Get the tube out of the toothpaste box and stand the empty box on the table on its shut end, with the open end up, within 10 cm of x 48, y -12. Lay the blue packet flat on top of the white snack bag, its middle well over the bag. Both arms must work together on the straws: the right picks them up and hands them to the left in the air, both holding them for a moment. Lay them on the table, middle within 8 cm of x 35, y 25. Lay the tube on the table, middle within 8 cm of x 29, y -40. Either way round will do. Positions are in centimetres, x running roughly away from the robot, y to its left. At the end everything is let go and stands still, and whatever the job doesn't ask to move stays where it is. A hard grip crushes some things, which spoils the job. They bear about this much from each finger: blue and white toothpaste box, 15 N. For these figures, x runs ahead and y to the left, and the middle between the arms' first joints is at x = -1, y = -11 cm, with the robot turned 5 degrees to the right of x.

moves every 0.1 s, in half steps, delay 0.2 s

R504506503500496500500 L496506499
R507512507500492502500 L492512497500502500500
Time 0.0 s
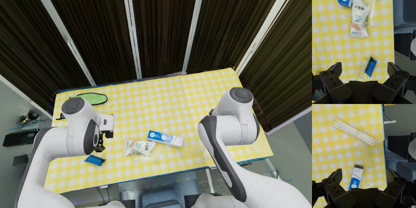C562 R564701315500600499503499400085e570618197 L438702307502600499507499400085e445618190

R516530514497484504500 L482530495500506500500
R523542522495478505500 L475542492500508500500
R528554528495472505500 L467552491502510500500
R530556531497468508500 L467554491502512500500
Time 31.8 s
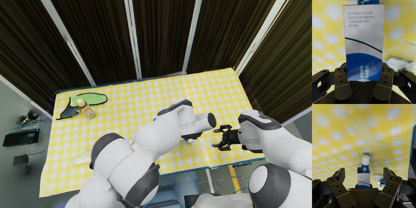C562 R578747321435574516476500403074e579611243 L518756337452586516474503403051e476629266

R445526516 L490546497491502466500
R466518511 L496528497493502477500
R475512508 L498516498496500485500
R475510508 L503514496497500490500
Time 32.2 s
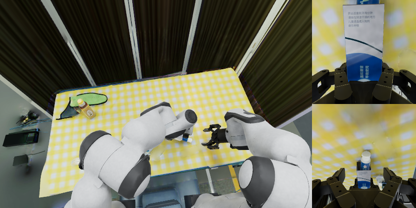C562 R565753324435575516476500403074e575612250 L515767338476597510475504403051e470628269

R471512508498500502500 L501518496496500487500
R477512507 L496516499496500487500
R489506506 L498510500497500492500
R487504504 L500506498
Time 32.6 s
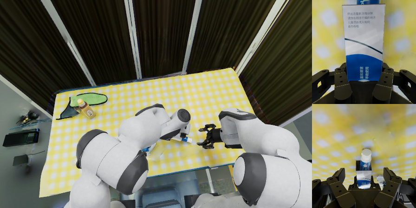C562 R560755326435574515476499403074e573612253 L515769338483598508475504403051e468628270

R485506504 L503504496498500498500
R485506504 L502504498
R487506504 L502506498499500496500
R489504504 L502506498
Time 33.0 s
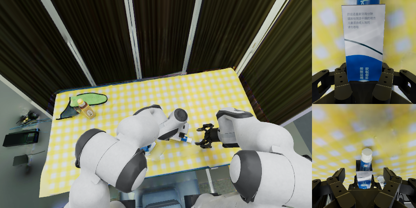C562 R558757327435574515476499403074e572613256 L514770338485599507475503403051e467628271

R493504503 L500504498
R496502501
hold
hold
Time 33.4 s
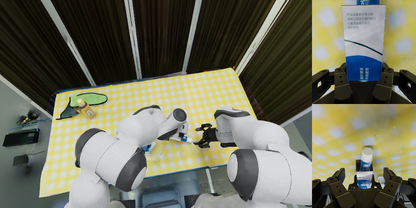C562 R556757327435574515476499403074e571613257 L514771338486599507475504403051e467628272

hold
hold
hold
hold
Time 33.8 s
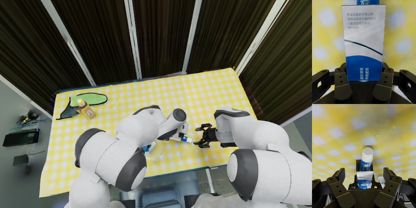C562 R556757327435574515476499403074e571613257 L514771337487599507475503403051e467628272

hold
R496502497502502500500
R491506493502506498500
R483516491500508498500
R475522492500510498500
R467532501500506500500
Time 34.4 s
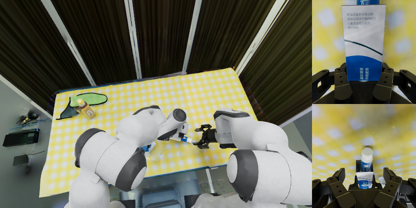C562 R554759326436574518472500404074e569613258 L515771337487599507475503403051e467628272

R465542505502504500500
R464544513
R465542517
R472532514
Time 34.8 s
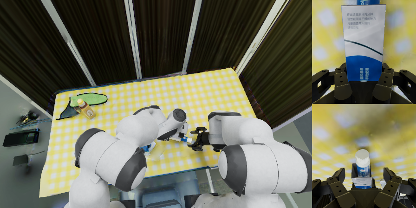C562 R547766326437574521468500405074e565616264 L515771337487599507475503403051e467628272

R480524511
R489514506500500500460
R493508505500500500460
R495502503500500500460
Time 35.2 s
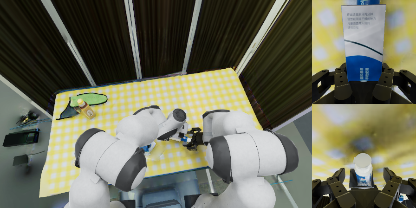C562 R543772328437574521469500405071e561619271 L515771337487599507475503403051e467628272

R500502502500500500460
R500500502500500500460
R500500502500500500460
R508500499500500500466 L496498501
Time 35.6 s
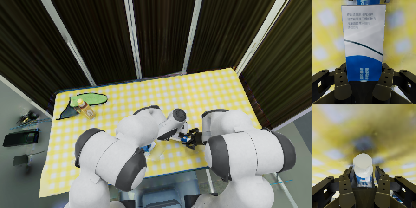C562 R542772328437574521468500405035e560619272 L514771337487599507475503403051e467628272

R516500498500500500466 L493498503
R538498491500500500466 L481498505
R555498486 L469496506
R567494484 L458494508
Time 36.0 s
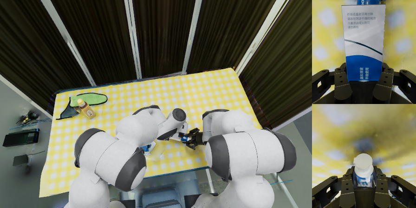C562 R545772328437574521469500405034e562619272 L514771338487599507475504403051e466628271

R565492485 L458496508
R542494490 L473500506
R531488492 L477494505
R527482494 L477486505
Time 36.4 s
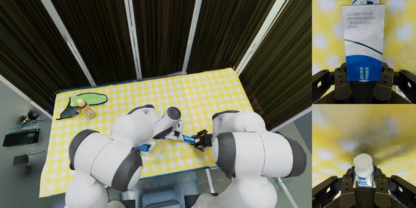C562 R557771325437574521468500405034e566618270 L507770339487599507475504403051e463626270

R533478493 L475482504
R524484491 L482490501
R517480492 L484486500
R515468496 L484476502
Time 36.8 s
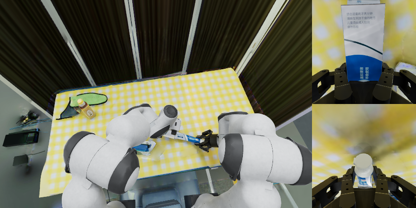C562 R562769324437575522468501405034e569617267 L504767340487599507475504403051e461625269

R516468498 L484474502
R511480496 L488484500
R501496496
hold
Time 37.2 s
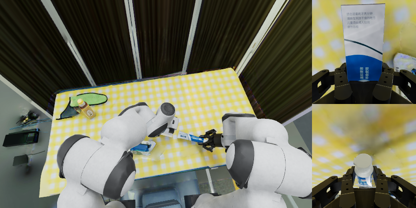C562 R565764323437574522468501405034e571615262 L501762341487599507475504403051e459622266

hold
hold
hold
hold
hold
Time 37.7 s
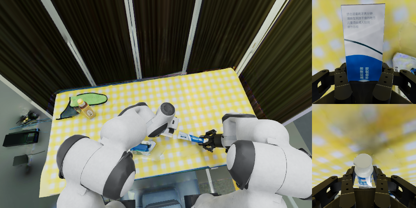C562 R565764323437575521468500405034e572615261 L501762341487599507475504403051e459622266

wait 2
R500500500500496500490 L500498502501500494500
R502500500 L500498502499498490500
R506502499498490498490 L495494503499496480500
R508506497498486498490 L493488503498496473500
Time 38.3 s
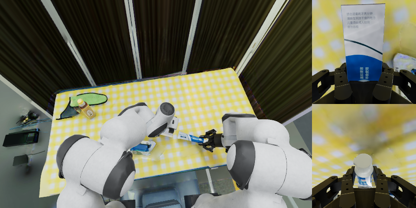C562 R565763323436574520470500405034e572615261 L501762341489599507476504403051e459622266

R510506499498482498490 L492484503499496467500
R512506500500482498490 L492484501497496465500
R514506498498482498490 L495480503498496461500
R512506498498482498490 L495476505498496461500
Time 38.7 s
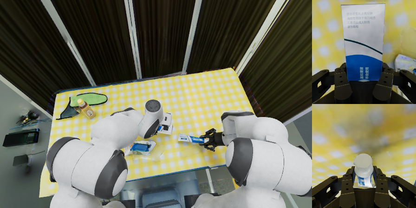C562 R567764322436576512482500402034e571616264 L499759343512599505481508402051e452620265

R512506498498480498490 L493470505497494463500
R512504498500480498490 L495468503497494463500
R512506498498482498490 L495466503497496463500
R512508498498484498490 L493466505498496461500
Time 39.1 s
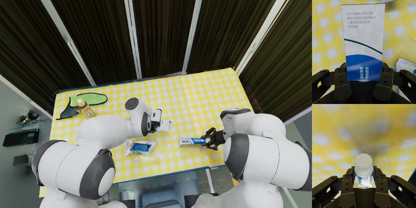C562 R569765322437577503495500400034e571617267 L498755344535594505487509401051e445619264

R508518499498486498490 L493468505498496461500
R504524501500490498490 L495468507499494464500
R502528500 L493474507499494465500
R500526502 L495476507499494464500
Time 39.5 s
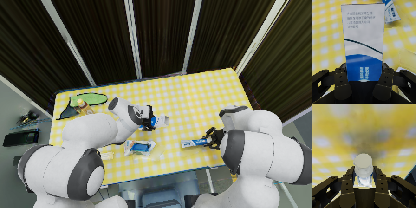C562 R571767321438578496506499400034e570619271 L496748346559581505494510401051e439618262

R502520502 L493480507498494461500
R500514502 L491482507497494463500
R500506502500500500537 L493486507497496465500
R500502502500500500537 L493488509499496465500
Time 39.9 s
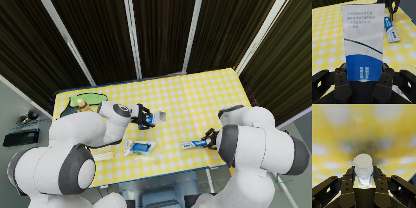C562 R571771321438579495507499400034e569621275 L495743347578562507501509400051e432620263

R502500502500500500537 L491494509499494464500
R502500500500500500528 L489496506497494463500
R512488500500500500519 L491502507497494463500
R520476499500500502511 L491504509497494465500
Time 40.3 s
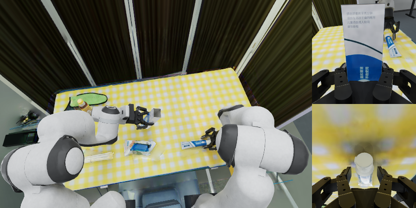C562 R571771322438579495507499400055e569621275 L493740349592539509507506400051e421625268

R530458500 L491512507498494469500
R536450501 L491516505498496473500
R532442501 L497522506499498482500
R524438500 L500526502499500490500
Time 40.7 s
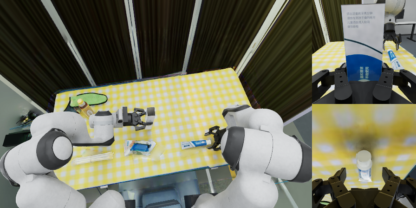C562 R576765322438578495507499400070e572619270 L491741351598515513513502401051e410635274

R516442498 L500522498
R512448498 L500516498
R508464497 L500510498
R507476497 L501510496
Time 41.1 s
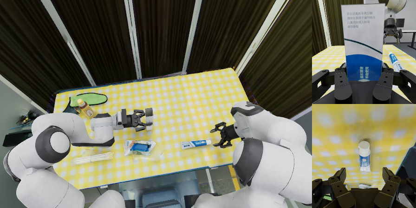C562 R581751323438578495507499400071e576614259 L491745352599508514514501401051e405642278

R503494496 L501506496500500502534
L498506498500500502534
L501504496498500502530
L501504496498500502521
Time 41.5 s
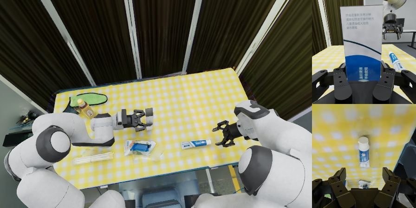C562 R582748322438578495507499400071e577613254 L491746351599508514514501401063e405642279

L489502494498500502513
L479502495
L461496490
L453492487
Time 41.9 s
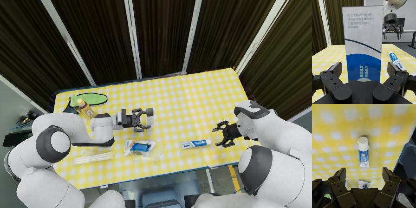C562 R582748322438578495507499400071e577613254 L490746352599509515515501401085e404642278

L467494489
L479490491
L487488492
L479482493
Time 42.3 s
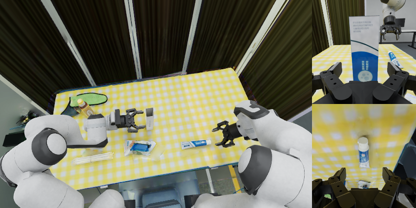C562 R582748322438578495507499400071e577613254 L482744351599508515515501401085e403640275

L479486491
L489492490
L497492493
L497488495
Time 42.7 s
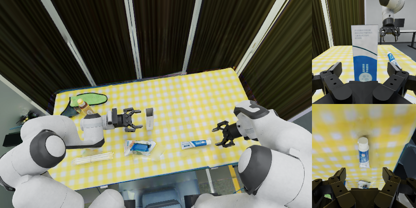C562 R582748322438578495507499400071e577613254 L479740350599508515515501401085e404637272

L495486495
L495492493
L497496495
L501498496
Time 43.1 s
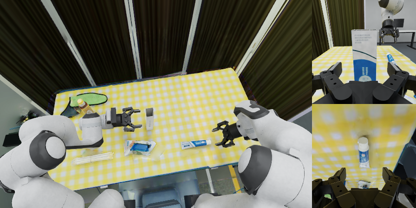C562 R582748322438578495507499400071e577613254 L478738350599509514514501401085e405635271

hold
hold
hold
hold
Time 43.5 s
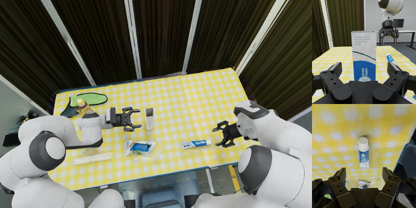C562 R582748322438578495507499400071e577613254 L478737350599509514514501401085e405635271

hold
hold
hold
hold
hold
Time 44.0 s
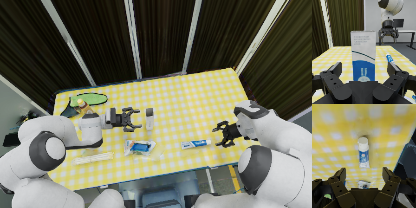C562 R582748322438578495507499400071e577613254 L478737349599509514514500401085e405634271

hold
hold
hold
hold
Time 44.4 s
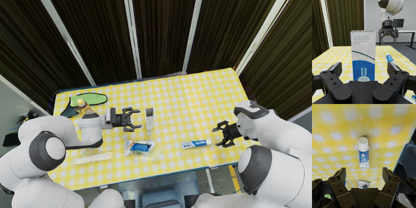C562 R582748322438578495507499400071e577613254 L478737349599509514514500401085e405634271

hold
hold
hold
hold
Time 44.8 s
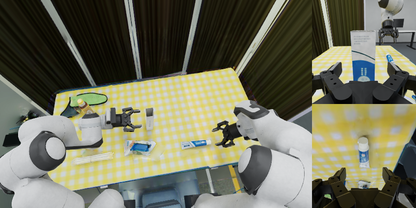C562 R582748322438578495507499400071e577613254 L478737349599509514514500401085e405634271

done
